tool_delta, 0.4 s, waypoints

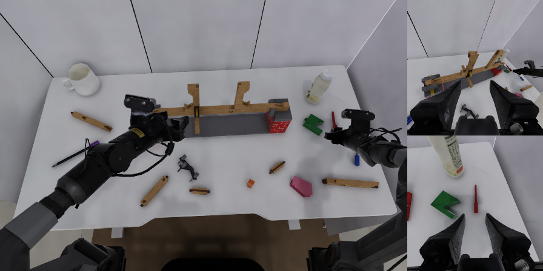R 446 785 395, 8 77 63, 99 -1 -12, 41. L -86 578 335, 49 52 70, 87 -29 -40, 59. Camera 834, -2 90 44, 100 2 0

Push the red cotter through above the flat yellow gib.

R502501500500501501499 L448407380538467506501
